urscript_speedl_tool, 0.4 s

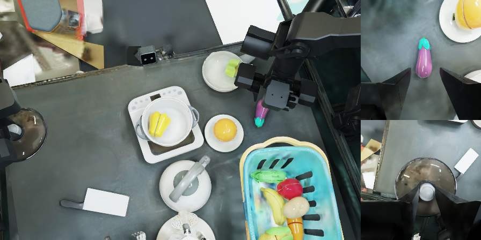R -330 593 175, 20 98 9, 48 -1 -88, 23. L 226 729 295, -5 98 -20, -95 1 30, 49. Camera 781, 1 95 31, 100 -1 0

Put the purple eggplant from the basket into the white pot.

speedl(in_tool([0.000, 0.000, 0.000, 0.00, 0.00, 0.00]), a=5) # right
rq_move(205) # right
speedl(in_tool([-0.001, 0.001, 0.027, 0.00, 0.00, 0.00]), a=5) # left
rq_move(111) # left
